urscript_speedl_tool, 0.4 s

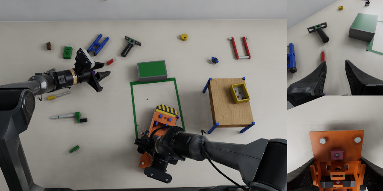R 40 820 153, -16 98 6, -94 -17 29, 80. L -151 810 470, 69 51 51, 57 5 -82, 37. Camera 850, 0 91 41, 100 0 0

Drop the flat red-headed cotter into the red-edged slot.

speedl(in_tool([0.000, 0.000, 0.000, 0.00, 0.00, 0.00]), a=5) # right
rq_move(157) # right
speedl(in_tool([-0.006, -0.028, -0.003, 0.06, 0.01, -0.08]), a=5) # left
rq_move(163) # left
